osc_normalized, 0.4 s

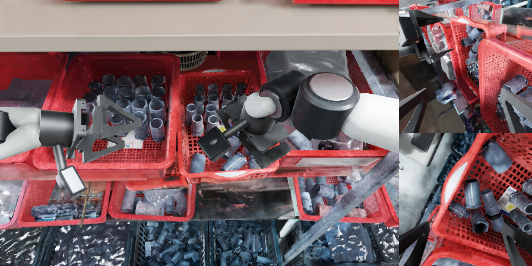R 439 -9 133, 7 5 -100, 84 53 8, 89. L 431 214 192, 23 -85 -47, 12 50 -86, 89. Camera 139 92 600, 58 -2 -81, -2 -100 1

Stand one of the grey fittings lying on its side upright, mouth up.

[0.004, 0.001, 0.006, 0.002, 0.000, 0.001, -0.98, 0.060, -0.023, -0.005, -0.036, 0.027, -0.009, -0.98]
